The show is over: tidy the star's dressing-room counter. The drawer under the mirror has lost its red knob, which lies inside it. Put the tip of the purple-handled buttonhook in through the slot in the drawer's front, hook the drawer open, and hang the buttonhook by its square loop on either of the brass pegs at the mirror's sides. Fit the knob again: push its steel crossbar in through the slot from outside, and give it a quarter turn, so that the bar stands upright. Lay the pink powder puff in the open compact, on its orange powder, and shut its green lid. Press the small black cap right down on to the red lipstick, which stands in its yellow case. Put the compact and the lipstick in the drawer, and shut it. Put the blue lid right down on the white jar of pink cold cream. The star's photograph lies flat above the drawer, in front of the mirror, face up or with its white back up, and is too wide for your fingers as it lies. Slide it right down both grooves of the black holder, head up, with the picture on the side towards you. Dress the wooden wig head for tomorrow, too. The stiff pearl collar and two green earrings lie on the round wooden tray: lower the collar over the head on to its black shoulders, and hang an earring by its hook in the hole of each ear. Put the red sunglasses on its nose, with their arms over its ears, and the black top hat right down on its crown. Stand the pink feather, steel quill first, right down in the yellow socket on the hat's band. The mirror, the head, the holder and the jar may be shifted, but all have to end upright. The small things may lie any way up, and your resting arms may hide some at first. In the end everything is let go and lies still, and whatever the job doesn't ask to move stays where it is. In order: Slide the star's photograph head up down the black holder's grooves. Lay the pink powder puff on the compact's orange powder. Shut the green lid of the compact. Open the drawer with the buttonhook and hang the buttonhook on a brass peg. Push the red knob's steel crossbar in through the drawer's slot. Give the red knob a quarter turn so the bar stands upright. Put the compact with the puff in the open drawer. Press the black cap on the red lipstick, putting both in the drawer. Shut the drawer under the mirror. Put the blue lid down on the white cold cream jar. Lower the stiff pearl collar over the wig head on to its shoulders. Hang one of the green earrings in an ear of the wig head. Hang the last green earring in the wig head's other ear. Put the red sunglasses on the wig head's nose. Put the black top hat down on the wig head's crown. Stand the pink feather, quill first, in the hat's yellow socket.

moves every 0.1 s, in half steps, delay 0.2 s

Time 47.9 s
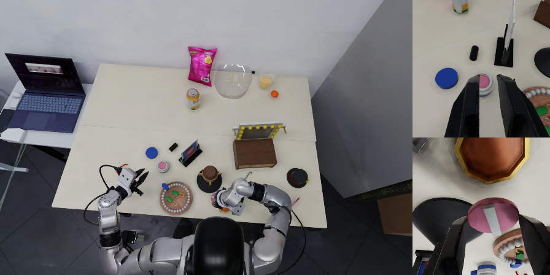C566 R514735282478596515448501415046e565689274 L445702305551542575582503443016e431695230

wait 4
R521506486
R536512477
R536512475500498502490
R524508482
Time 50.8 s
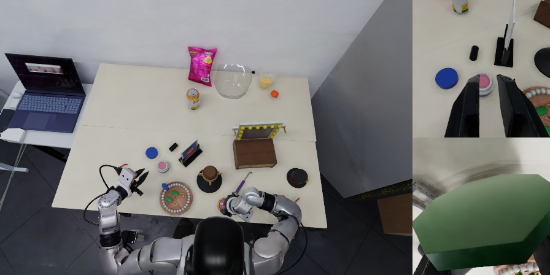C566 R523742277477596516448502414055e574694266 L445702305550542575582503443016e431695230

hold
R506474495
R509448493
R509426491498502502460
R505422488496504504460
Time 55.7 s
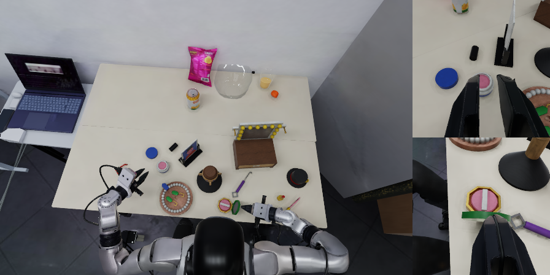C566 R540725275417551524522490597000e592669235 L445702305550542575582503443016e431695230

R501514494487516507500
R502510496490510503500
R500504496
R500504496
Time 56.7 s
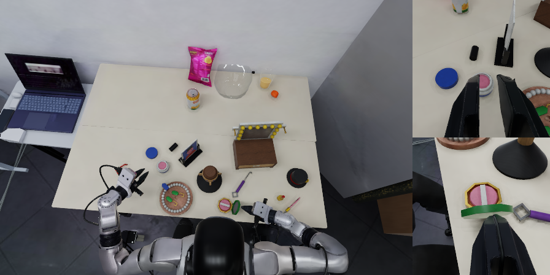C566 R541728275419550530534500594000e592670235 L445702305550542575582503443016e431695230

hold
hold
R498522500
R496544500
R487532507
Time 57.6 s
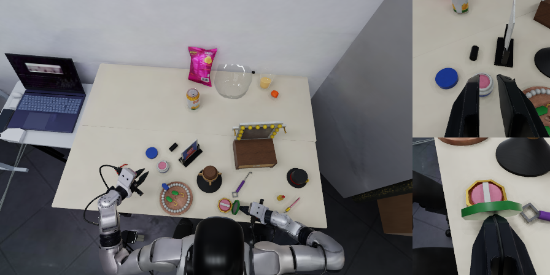C566 R537732275418550529534501594000e593675236 L445702305550542575582503443016e431695230

R457496516
R457504516
R461510513
R463518513
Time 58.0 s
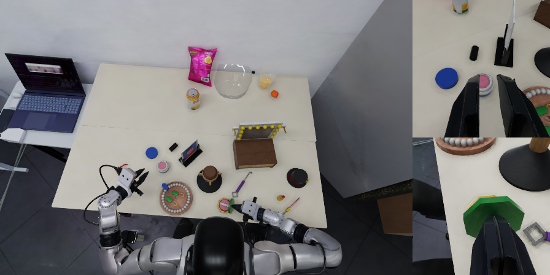C566 R530731277418550529533501594000e592677239 L445702305550542575582503443016e431695230

R469522513
R481516510
R489520509
R491520509
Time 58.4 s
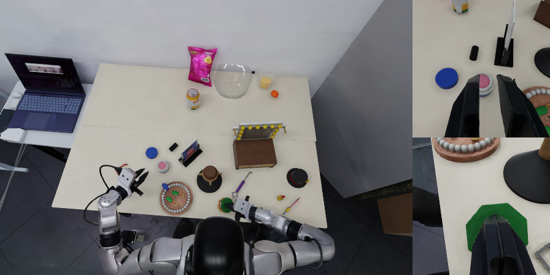C566 R524734278418549528534502594000e591683242 L445702305550542575582503443016e431695230

R489518507
R493516509
R493516507504500500500
R493516507e494524499
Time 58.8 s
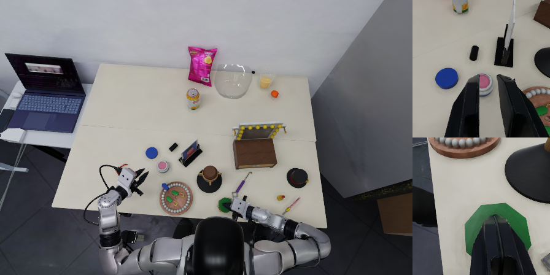C566 R522737279418550529534502594000e590687243 L445702305550542575582503443016e431695230

R497510506
R501506508502500498500
R505508506
R504508504
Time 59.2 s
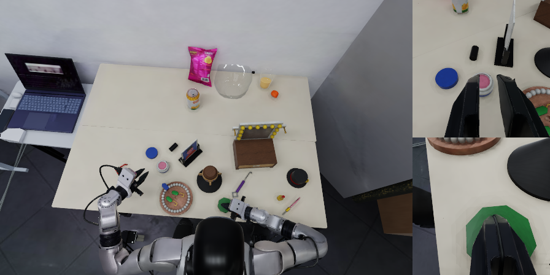C566 R521740279418549529534501594000e589690243 L445702305550542575582503443016e431695230

R504506504
R504506504
R504506504
R504506504
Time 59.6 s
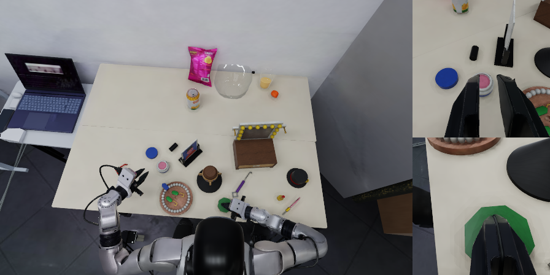C566 R521740279418549529533501594000e589690243 L445702305550542575582503443016e431695230

R504506504
R502506502
R502506502
R502506502
R504506502
R504504500
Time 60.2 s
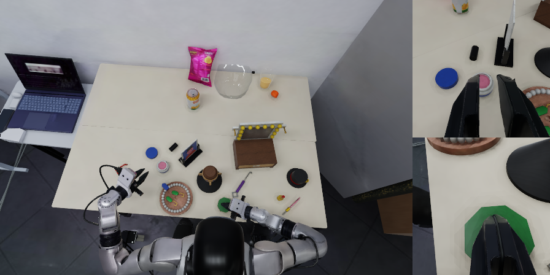C566 R521740279418549529533501594000e589690243 L445702305550542575582503443016e431695230

R502504500
hold
R502504500
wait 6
R500476500
R498450500500500500500
R481450516503514508540
R452452528508526519540
R449464539508536523532
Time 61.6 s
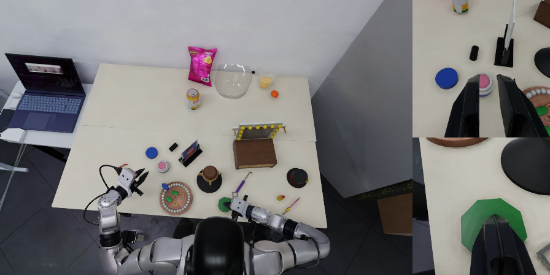C566 R523738280422554531536499593004e590688243 L445702305550542575582503443016e431695230

R464472541508540519512
R473474540506540518500
R477472538505540516500
R487472535503542516500
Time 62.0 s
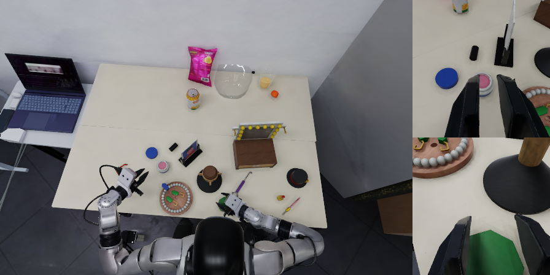C566 R518736286427547549555499583041e588694244 L445702305550542575582503443016e431695230

R493472533503542516500e477542490
R503474532503542514500
R507472532503544512500
R515474529501544510500
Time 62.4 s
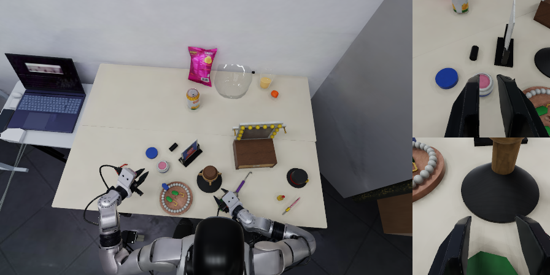C566 R518736291440545567575501566041e584700243 L445702305550542575582503443016e431695230

R516478521499542512500
R524482516497542510500
R525482514497542510500
R531484509495542508500
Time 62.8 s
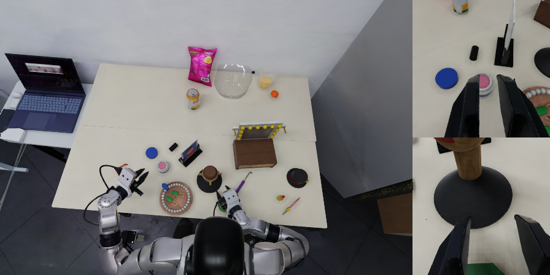C566 R522735295460546579590502544041e580706241 L445702305550542575582503443016e431695230

R535488505495542508500
R536490499493542507500
R538492497493542507500
R535492491492540505500
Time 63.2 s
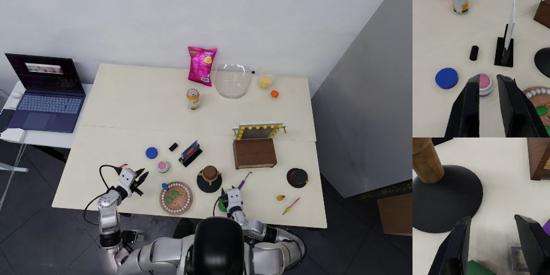C566 R529736295482550585598502519041e578709239 L445702305550542575582503443016e431695230

R531494489492536505500
R523492490495528507500e480518480
R517492492497522508500e484514477
R512490495499518508500
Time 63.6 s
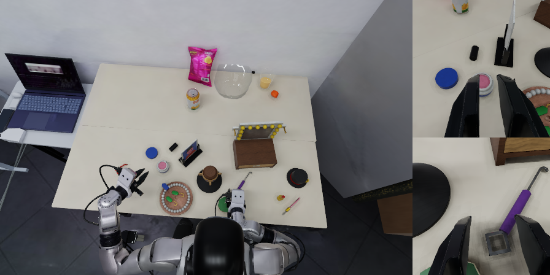C566 R536738293504556583600499496041e575712237 L445702305550542575582503443016e431695230

R508486499501514506500
R506490495499512508500
R503492494499512508500
R503492494499512508500e482512478
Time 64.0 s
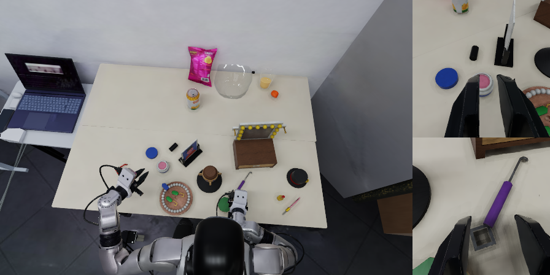C566 R540738291513559580599497486041e573714234 L445702305550542575582503443016e431695230

R500490496501510508500e480514476
R498486500505506508500
R495482508507502507500
R491484507507500509500
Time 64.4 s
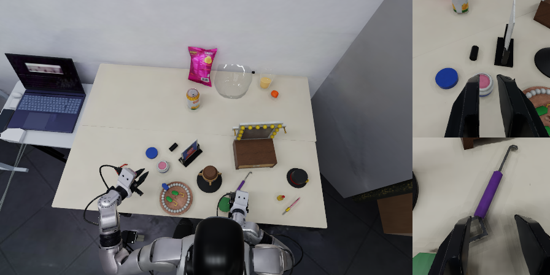C566 R542739289519562576598496479041e571715231 L445702305550542575582503443016e431695230

R488486505505500510500
R486488503505500512500
R490490503505500510500
R494494503503500506500
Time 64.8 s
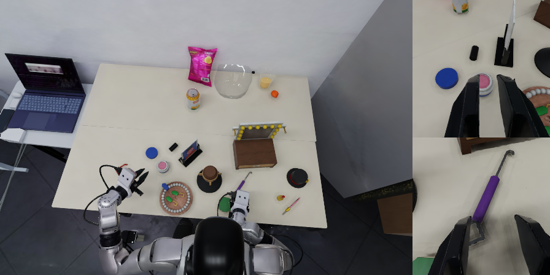C566 R542738290519561577598497479041e570715231 L445702305550542575582503443016e431695230

R496498500
hold
hold
hold
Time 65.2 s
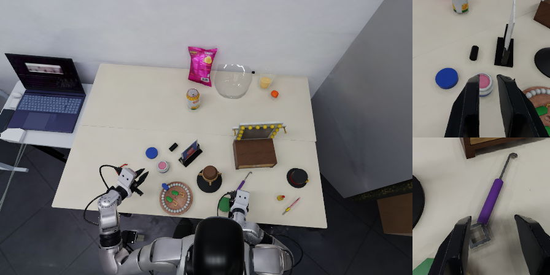C566 R541737290517560578598500479041e570715231 L445702305550542575582503443016e431695230

hold
R506514518
R511528537
R516534545
R517532539
R515526529e486508503
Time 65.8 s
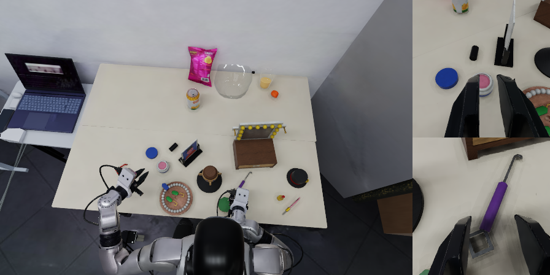C566 R542740294516560578598500480041e570716232 L445702305550542575582503443016e431695230

R512520525e486508501
R512510517
R513506509
R507502505
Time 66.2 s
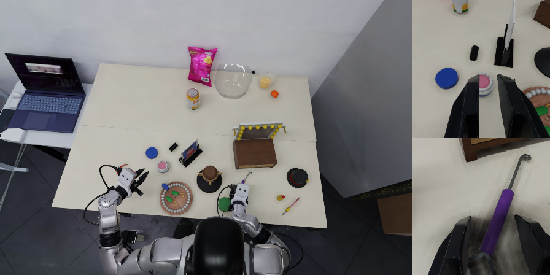C566 R543744298516561578598501479041e569716234 L445702305550542575582503443016e431695230

R506502503
R506502501500502498460
R506502501500502498460
R506502501500502496473
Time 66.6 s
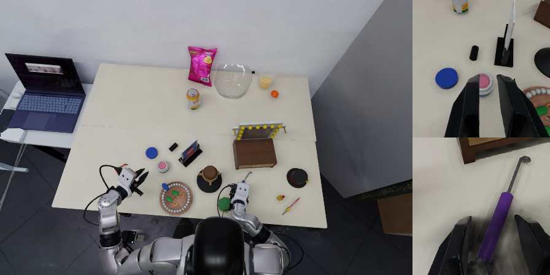C566 R543744299516560578598501479034e568716234 L445702305550542575582503443016e431695230

R504502500500502498489
R502502500500500498489
R502502500500500500489
R503490486
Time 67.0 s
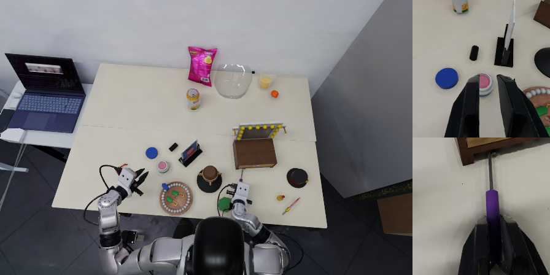C566 R544744299517560578598501479011e568716234 L445702305550542575582503443016e431695230

R502478474
R500458454
R493442448
R493456463
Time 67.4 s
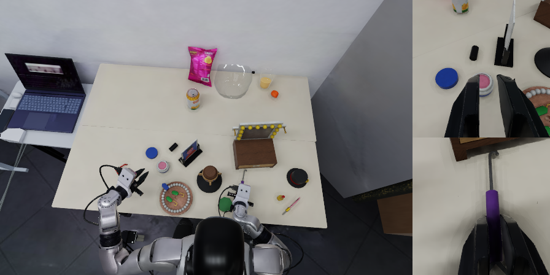C566 R545743296519560577597498478011e569716232 L445702305550542575582503443016e431695230

R491474485e495502486
R490492497e492506495
R494494501
R496492502
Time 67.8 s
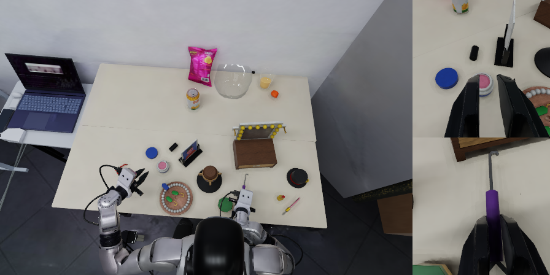C566 R545737291518560578598499478011e571715229 L445702305550542575582503443016e431695230

R496492500
R496494500
R498498500
hold
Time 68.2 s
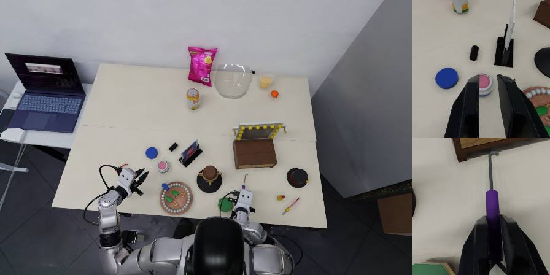C566 R545737291518560578598500478011e570715228 L445702305550542575582503443016e431695230

hold
hold
hold
R525496506500488498490
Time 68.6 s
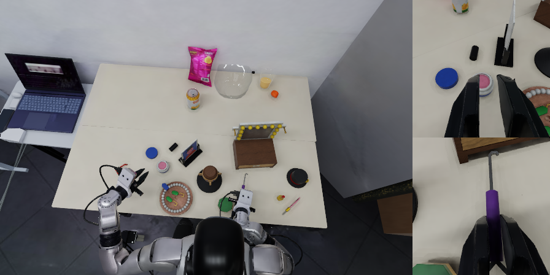C566 R544736291517560578598500478011e571714228 L445702305550542575582503443016e431695230

R545492512500476498490
R556488515500472500490
R529486513501482506490
R523486514501488506490
R523488512501488506490
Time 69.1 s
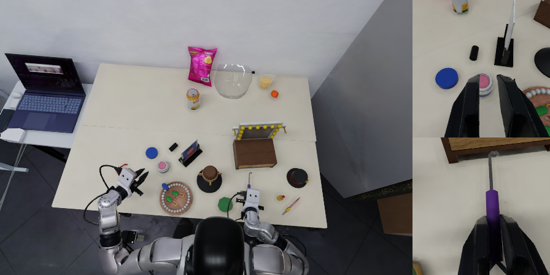C566 R552736292509560579600497491011e580707226 L445702305550542575582503443016e431695230

R531492511500488502490
R527492512502490502490
R525494512502494502490
R525494512502494500490
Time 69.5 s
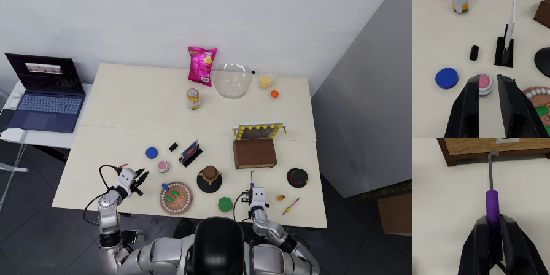C566 R555735293500561579600500500011e585700225 L445702305550542575582503443016e431695230

R525494512502494500490
R525494510
R525494510502496500490
R519494510
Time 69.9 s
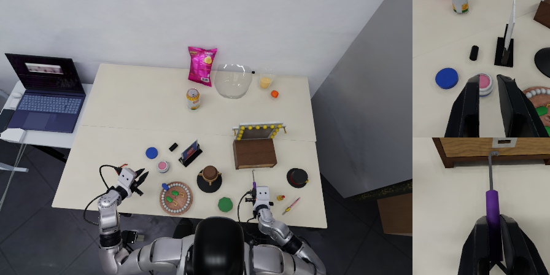C566 R558734294495561579600500506011e587696224 L445702305550542575582503443016e431695230

R517494509
R511496507
R510496505
R510498505
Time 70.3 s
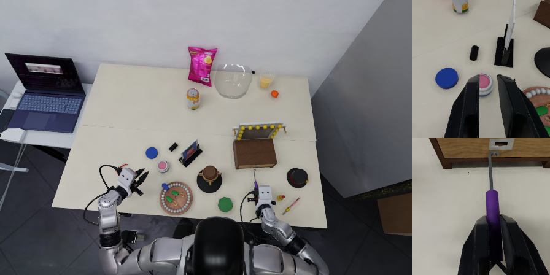C566 R560734295493560579600501509011e588694224 L445702305550542575582503443016e431695230

R510498505
R510498505
R506498503
hold
hold
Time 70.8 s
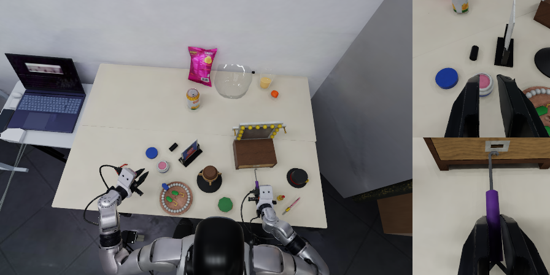C566 R561734295494560580600501507011e588694224 L445702305550542575582503443016e431695230

hold
R503500508
R503500514
R503500516
R501504512
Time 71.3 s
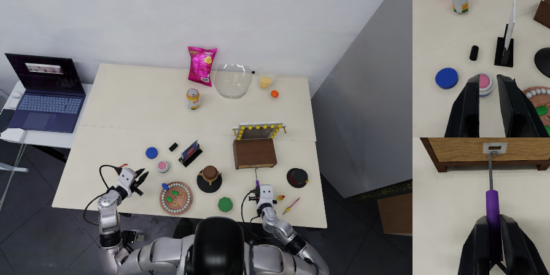C566 R561733296494560580600500507011e588694224 L445702305550542575582503443016e431695230

R499506510
R497506508
R497508506
R497504506
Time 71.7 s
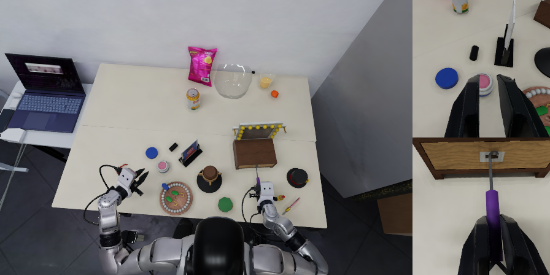C566 R562733299495560580600500507011e588694226 L445702305550542575582503443016e431695230

R499504508
R499504508
R497502510
R497502510
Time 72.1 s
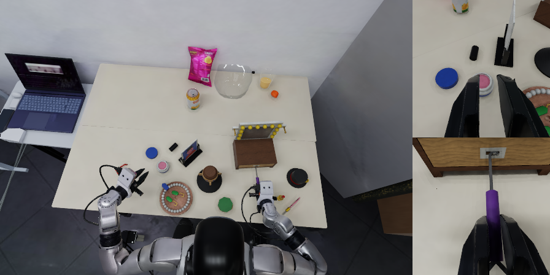C566 R562734299494561579600501507012e588695227 L445702305550542575582503443016e431695230

R497502508
R498502504
hold
hold
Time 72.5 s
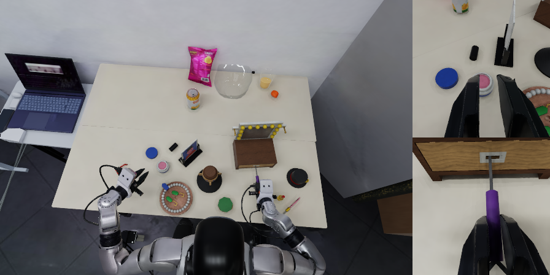C566 R562735301494560580600500507012e588696228 L445702305550542575582503443016e431695230

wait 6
R499498508
R499498514500500502490
R507500509
R514500503
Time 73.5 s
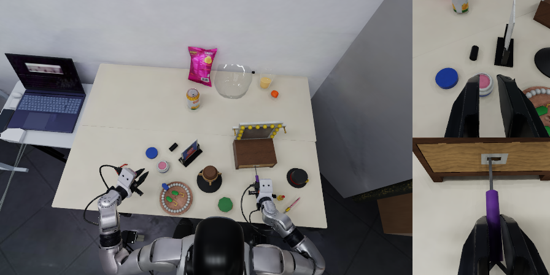C566 R561735302494560580600500507012e588696229 L445702305550542575582503443016e431695230

R513498493
R511496485
R505496469
R502496458
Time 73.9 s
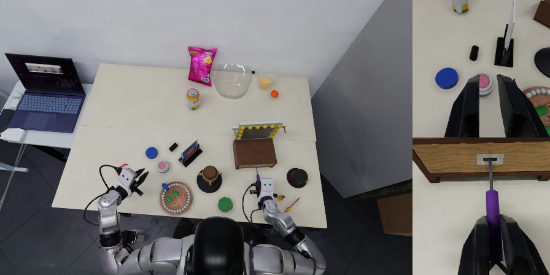C566 R563735302493560580600502507012e588695228 L445702305550542575582503443016e431695230

R501496448
R501496446
R501496442
R501496442
